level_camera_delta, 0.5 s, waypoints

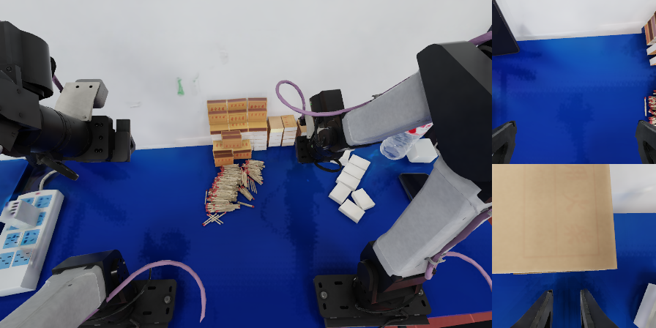R 173 526 445, -5 85 53, 99 -1 10, 20. L -251 340 300, -2 83 55, 100 0 4, 88. Camera 546, 1 79 61, 100 -1 0

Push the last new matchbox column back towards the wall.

R499502509500499500499 L500500500500500500500
